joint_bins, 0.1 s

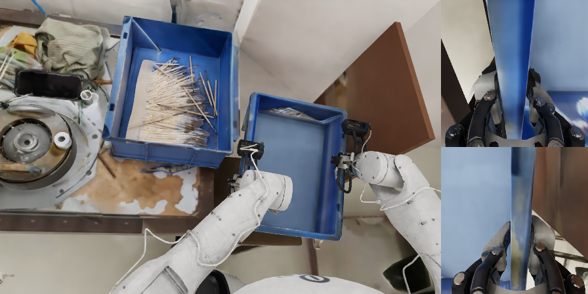R joints -64 -40 59 -92 -39 28 58, 474 -371 31, 45 -7 -89, -10 -99 3, 14. L joints 63 -102 -44 -72 81 39 -71, 386 -72 -10, 31 -9 -95, -13 -99 6, 17. Camera 132 208 850, 39 -22 -89, -1 -97 24

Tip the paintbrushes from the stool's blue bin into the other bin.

129 124 126 135 129 122 127 0 130 128 128 130 128 130 125 0
